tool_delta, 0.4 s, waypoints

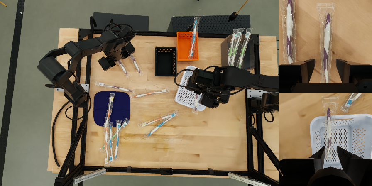R 295 769 72, -7 98 -18, -92 1 38, 26. L -110 852 261, 0 100 -1, -83 -1 -56, 42. Camera 873, 0 100 10, 100 0 0

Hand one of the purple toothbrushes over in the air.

R504496423476518532530 L500500510500500500458
